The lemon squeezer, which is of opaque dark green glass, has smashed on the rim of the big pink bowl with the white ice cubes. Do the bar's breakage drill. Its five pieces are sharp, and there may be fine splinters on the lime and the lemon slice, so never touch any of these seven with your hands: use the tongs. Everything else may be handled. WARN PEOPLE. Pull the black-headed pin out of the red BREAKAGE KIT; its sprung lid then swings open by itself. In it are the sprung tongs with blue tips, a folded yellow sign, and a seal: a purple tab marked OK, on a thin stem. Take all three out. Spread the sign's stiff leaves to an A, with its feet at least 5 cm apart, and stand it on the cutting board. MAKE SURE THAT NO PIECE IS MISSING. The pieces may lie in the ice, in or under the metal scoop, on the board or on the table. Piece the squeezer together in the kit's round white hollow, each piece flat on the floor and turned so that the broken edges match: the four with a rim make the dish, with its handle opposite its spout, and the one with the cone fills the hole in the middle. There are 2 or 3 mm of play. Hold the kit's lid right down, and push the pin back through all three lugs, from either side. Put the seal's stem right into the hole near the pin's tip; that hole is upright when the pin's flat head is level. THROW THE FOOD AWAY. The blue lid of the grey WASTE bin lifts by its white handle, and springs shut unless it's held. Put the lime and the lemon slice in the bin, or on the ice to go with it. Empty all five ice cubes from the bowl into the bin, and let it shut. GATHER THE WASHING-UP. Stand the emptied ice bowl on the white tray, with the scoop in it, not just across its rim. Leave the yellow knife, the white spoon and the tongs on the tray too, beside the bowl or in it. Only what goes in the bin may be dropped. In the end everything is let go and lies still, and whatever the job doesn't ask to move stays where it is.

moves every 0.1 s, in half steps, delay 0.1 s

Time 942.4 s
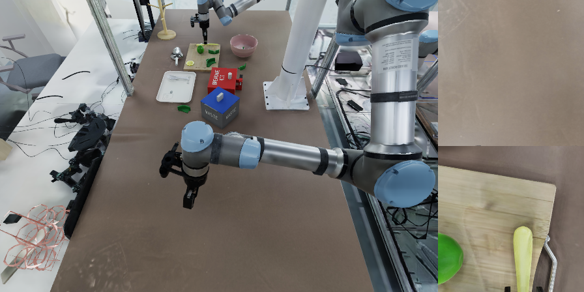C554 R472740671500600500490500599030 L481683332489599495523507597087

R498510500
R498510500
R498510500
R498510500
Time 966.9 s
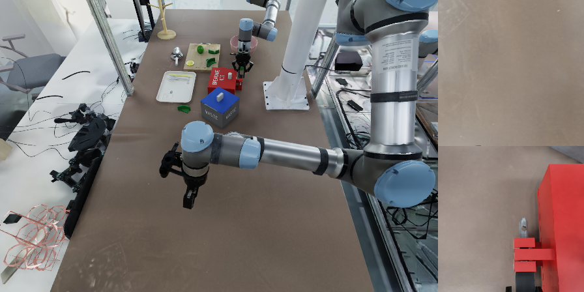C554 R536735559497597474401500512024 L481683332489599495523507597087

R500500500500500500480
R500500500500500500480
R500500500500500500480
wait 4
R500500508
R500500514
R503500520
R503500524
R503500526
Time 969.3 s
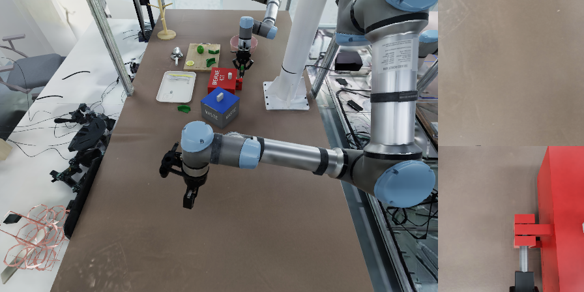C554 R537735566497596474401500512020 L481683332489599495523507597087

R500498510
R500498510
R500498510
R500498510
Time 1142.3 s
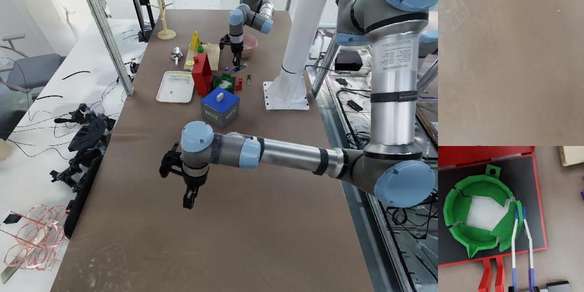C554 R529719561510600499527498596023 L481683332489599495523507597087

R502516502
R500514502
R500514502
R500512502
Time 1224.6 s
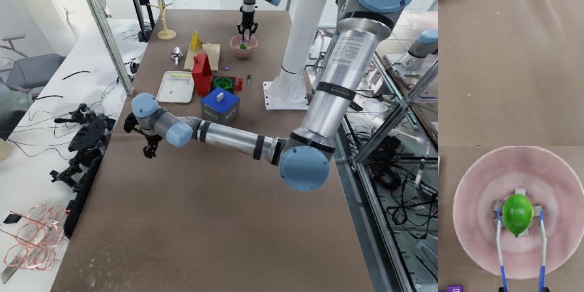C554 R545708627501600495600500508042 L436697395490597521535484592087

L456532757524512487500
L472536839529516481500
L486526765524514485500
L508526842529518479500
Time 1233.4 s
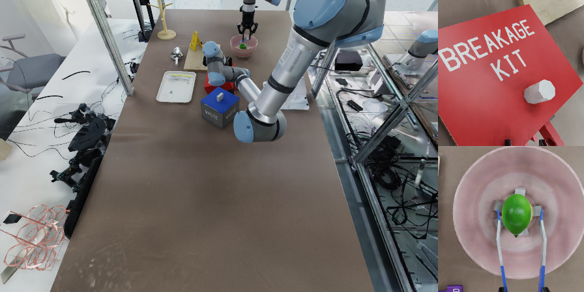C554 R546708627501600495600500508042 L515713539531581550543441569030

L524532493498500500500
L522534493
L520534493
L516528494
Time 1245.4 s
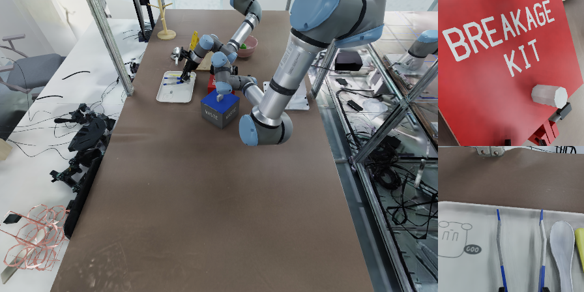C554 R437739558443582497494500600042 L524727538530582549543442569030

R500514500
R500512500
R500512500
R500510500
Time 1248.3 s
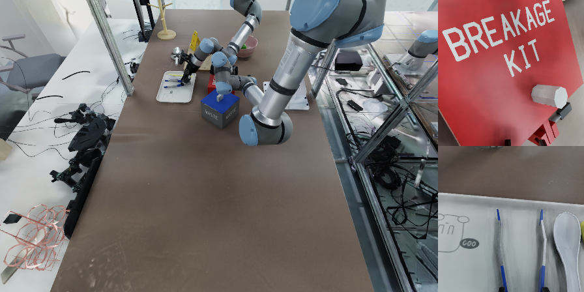C554 R437744558443582497494500600042 L524727538530582549543442569030

R500500500502500500513
R500500500502500500513
R500500500500500500513
hold
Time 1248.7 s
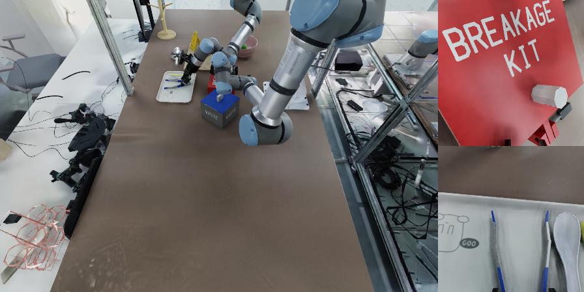C554 R438744558443582497494500600055 L524727538530582549543442569030

hold
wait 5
R500488502
R500478502
R500466502
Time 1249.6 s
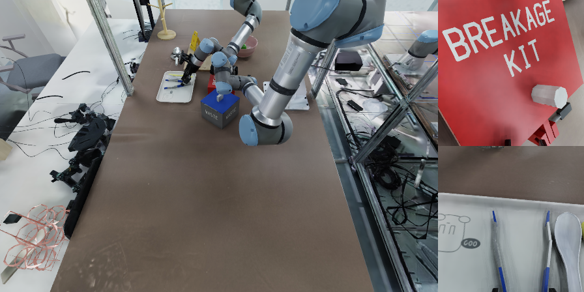C554 R438744557443582496494500600055 L524727538530582549543442569030

R498458504
R496452504
R496458504
R496460504
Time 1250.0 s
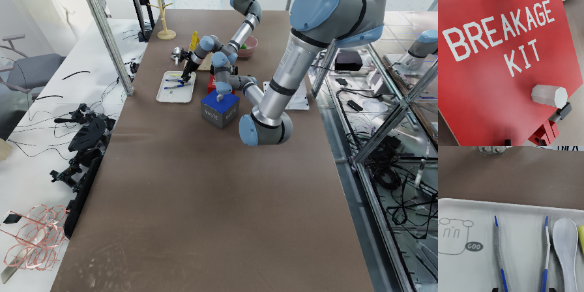C554 R438739557443582496494501600055 L524727538530582549543442569030

R498462504
R498472504
R498480504
R496488504
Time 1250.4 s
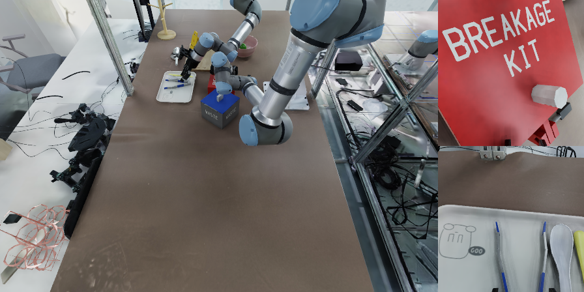C554 R438735557443582496494501600055 L524727538530582549543442569030

R496494504
R496496504
R496498504
R496498504
R496498504
R498498504
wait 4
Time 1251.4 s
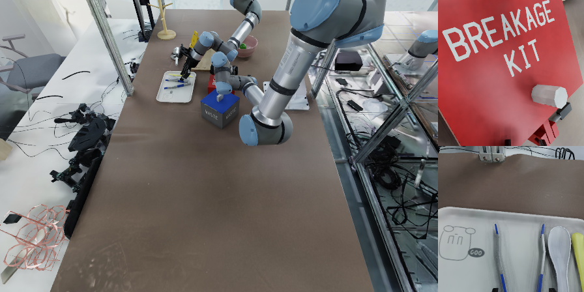C554 R438734557443582497494500600055 L524727538530582549543442569030

R506500504502498498500
R522498509504492496500
R551494518506482494500
R585488531508470490500
R621480544512456488500
R658470553514446484500
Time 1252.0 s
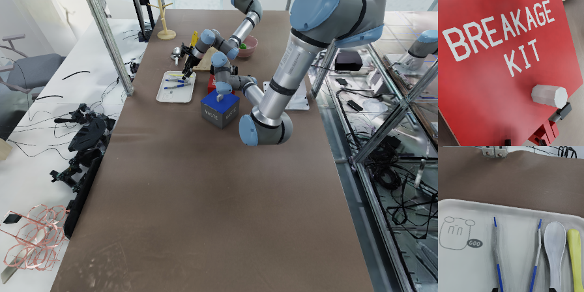C554 R442733560445583495488498599055 L524727538530582549543442569030

R686454564516436484500
R706436572515430482500
R720418577514426484500
R725404579512424484500
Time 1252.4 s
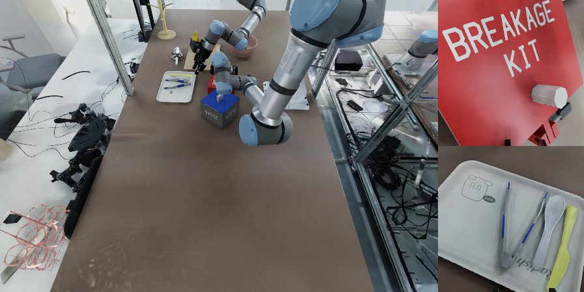C554 R463728568453587487464494593055 L524727538530582549543442569030

R721392579510426486500
R708388574508430488500
R688390566506436490500
R658402553504446492500
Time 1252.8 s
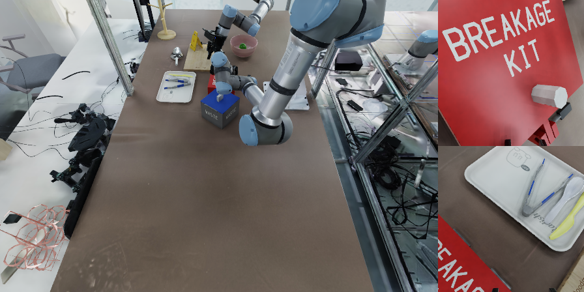C554 R489716577464591479437493577055 L524727538530582549543442569030

R617424538504460494500
R577450524502474496500
R544472513502484498500
R524486505500492498500
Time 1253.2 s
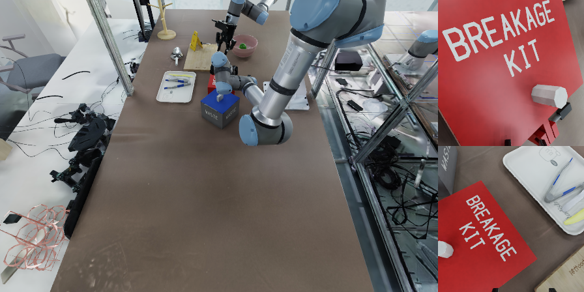C554 R504706583470592474424494565055 L524727538530582549543442569030

R512494502
R508498500
R504500498
hold
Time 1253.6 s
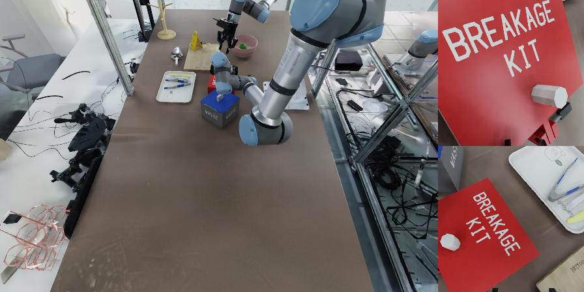C554 R506705583471592473422494563055 L524727538530582549543442569030

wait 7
R526524495504490498500
R590578491508468494500
R674640491516438488500
R662630495514444490500
R718658503516424486500
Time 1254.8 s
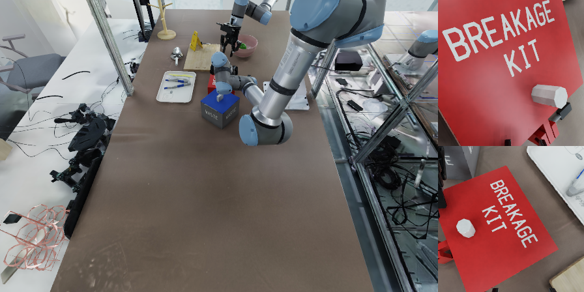C554 R515712582477593473415495553055 L524727538530582549543442569030

R668618507512442488500
R695624516512434488500
R675604521510442488500
R633578520506456492500
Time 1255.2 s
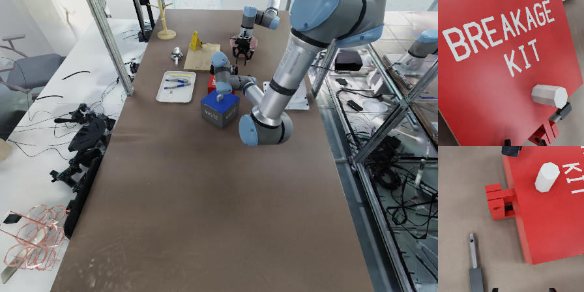C554 R538728582490596473404497528055 L524727538530582549543442569030

R589550515504470494500
R548528511502484496500
R522514507502492498500
R510508506
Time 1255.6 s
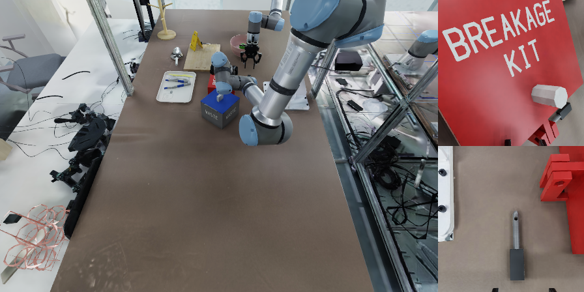C554 R551736583497596474401500513055 L524727538530582549543442569030

R504504504
R502502504
R502502504
R500502504
R500502504
R500502504
R500502504
R500502504
R500502504
R500500504
hold
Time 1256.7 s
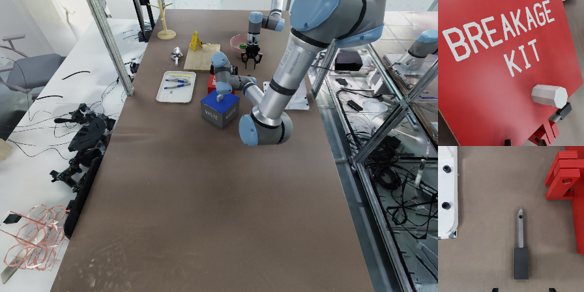C554 R552736584497597474401500512055 L524727538530582549543442569030

hold
hold
hold
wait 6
R498508490500500500476
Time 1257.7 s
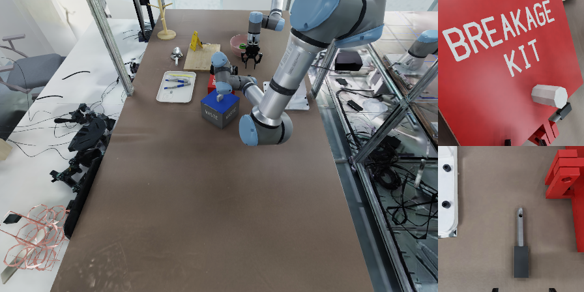C554 R552736584497597474401500512055 L524727538530582549543442569030

R497514482500500500476
R495520474500500500476
R497520478
R497520478500500500491
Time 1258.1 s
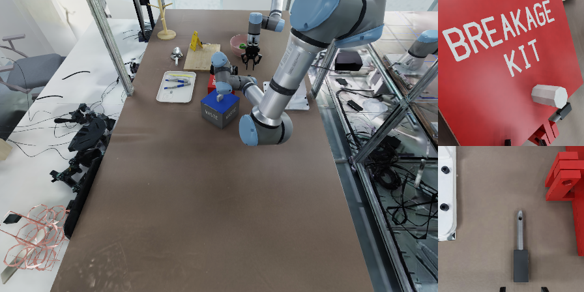C554 R551737582497597474401500512035 L524727538530582549543442569030

R497520478
R497522478
R497522476
R497520478
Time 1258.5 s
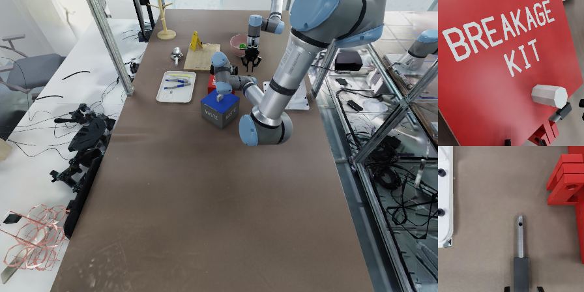C554 R551740580497597474401500512031 L524727538530582549543442569030

R499518478
R499518480
R499516482
R500514486
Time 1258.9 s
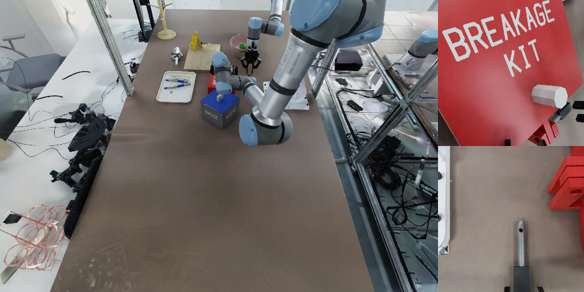C554 R551742577497597474401500512031 L524727538530582549543442569030

R500512490
R500512492
R500514494
R500514494
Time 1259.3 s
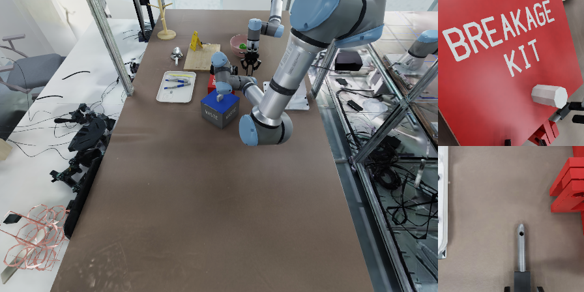C554 R551743576497597474401500512031 L524727538530582549543442569030

R500514496
R500512496
R500510496
R500510496
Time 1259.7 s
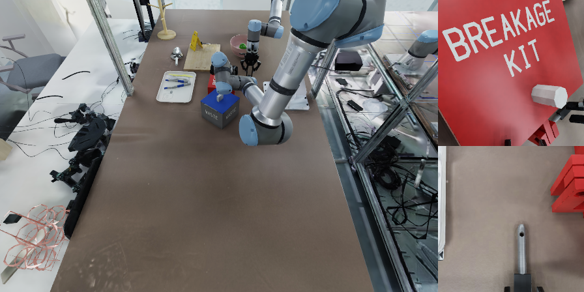C554 R551745576497597474401500512031 L524727538530582549543442569030

R500508498
R500508498
R502508498
R502508498
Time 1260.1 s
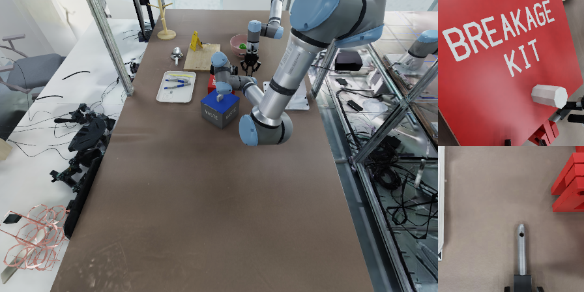C554 R550745576497597474401500512031 L524727538530582549543442569030

R502510498
R500510498
R500510498
R500510498
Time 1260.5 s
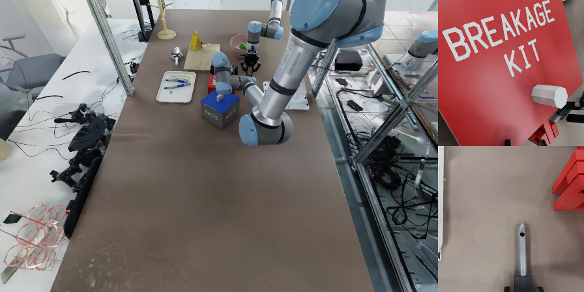C554 R551746576497597474401500512031 L524727538530582549543442569030

R500510498
R500508498
R502506498
hold
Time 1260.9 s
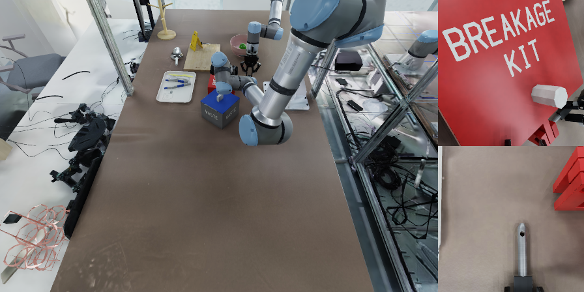C554 R550747576497597474401500512031 L524727538530582549543442569030

hold
hold
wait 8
R498498500500502500469
R498498500500502500469
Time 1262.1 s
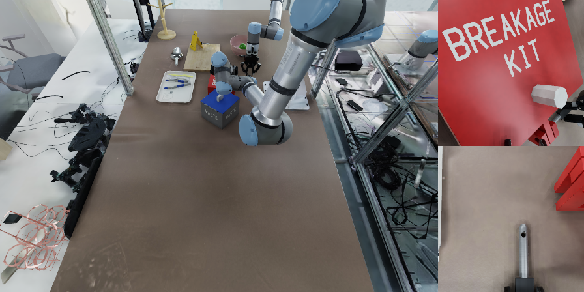C554 R551748575497597474401500512031 L524727538530582549543442569030

R498498500500500500469
R498498500500500500470
R500500500500500500480
R500500500500500500480
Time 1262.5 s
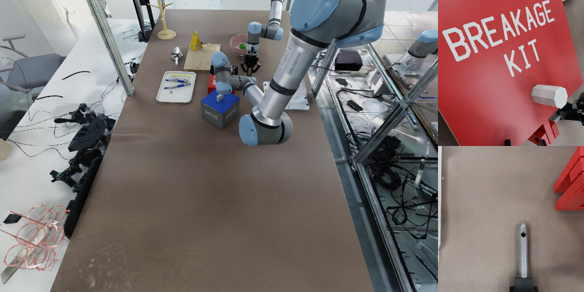C554 R551748575497597474401500512020 L524727538530582549543442569030

R500500502500500500480
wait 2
R500498500
R500500502
R500488502
R500476502
R500466500
R498458502
R498454502
R498460502
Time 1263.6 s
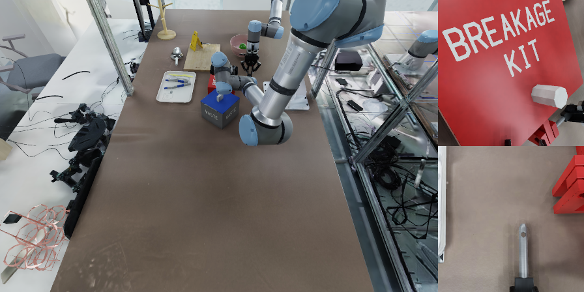C554 R551744575497597474401500512020 L524727538530582549543442569029

R498472502
R498482502
R498490502
R498494502
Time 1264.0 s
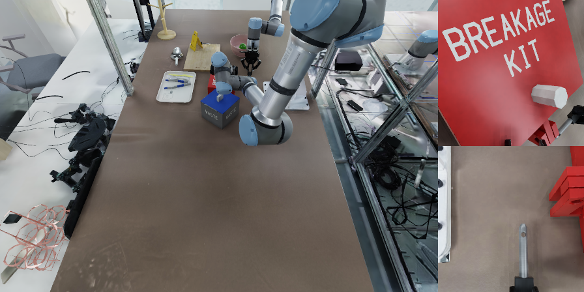C554 R551741575497597474401500512020 L524727538530582549543442569029

R498496502
hold
hold
hold
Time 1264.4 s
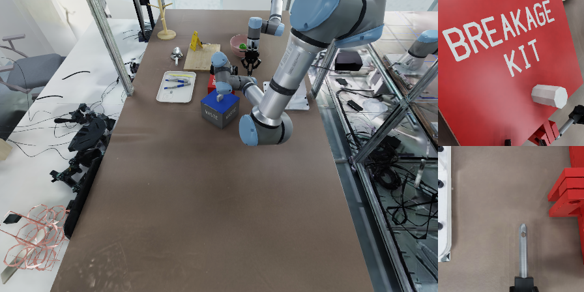C554 R551740575497597474401500512020 L524727538530582549543442569029

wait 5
R472490497
R420466494498498500490
R392454493
R404458493
R430468496
R460482497
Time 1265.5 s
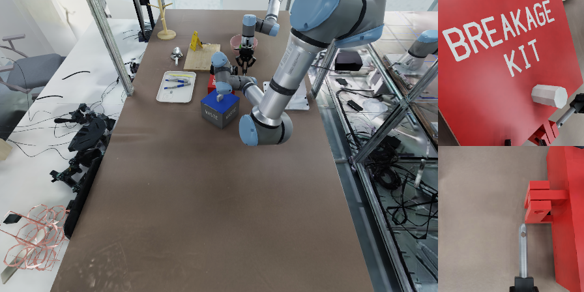C554 R541736575497596474401500512020 L524727538530582549543442569029

R480490499
R490496498
R496498498
hold
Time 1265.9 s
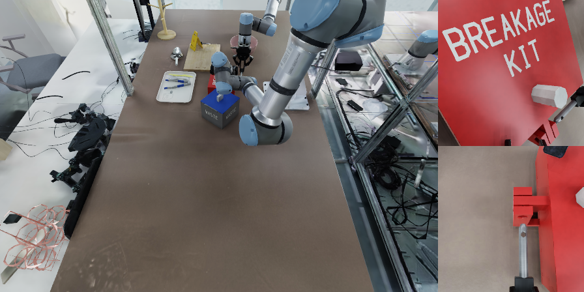C554 R537734575497596473401500511020 L524727538530582549543442569029

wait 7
R500500498
hold
R500500494
R500500494
R502500492
R502500492
R502500494
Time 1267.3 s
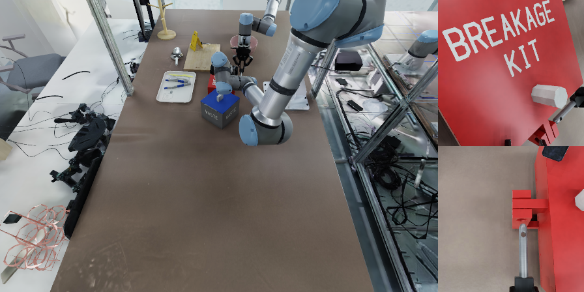C554 R537734574497596473401500511020 L524727538530582549543442569029

R502500496
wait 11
R500500498
R500500494
R500500492
R498500490
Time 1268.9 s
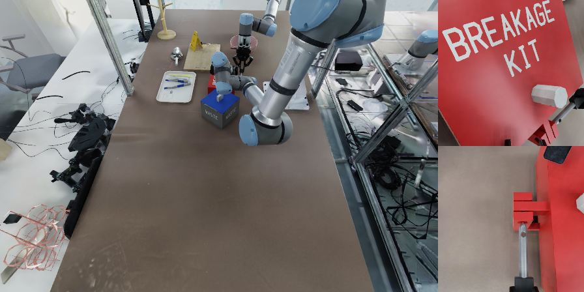C554 R537734573497596473401500511020 L524727538530582549543442569029

R498502490
R498502490
R500502490
R500502490
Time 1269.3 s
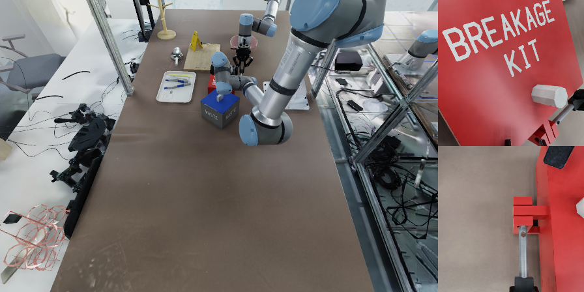C554 R537734572497596473401500511020 L524727538530582549543442569029

R500502490
R500502490
R500500490
R498500492
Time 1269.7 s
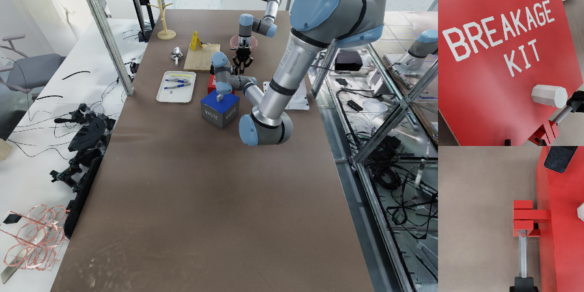C554 R537734571497596473401500511020 L524727538530582549543442569029

R498502492
R498502492
R500502494
R500502494
